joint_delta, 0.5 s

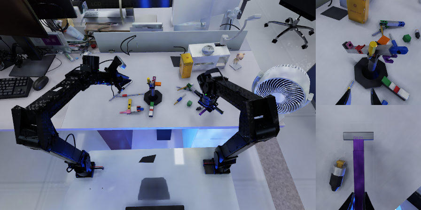R joints 11 84 54 -49 12 61, 278 -281 66, 17 -18 -97, -77 -64 -2, 10. L joints -12 84 65 -23 40 28, 362 110 206, 39 -75 -53, -86 -51 9, 21. Camera -195 -25 835, 54 0 -84, -3 -100 -1

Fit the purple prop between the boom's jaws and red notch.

R761550606422528580490 L482694694344531262511
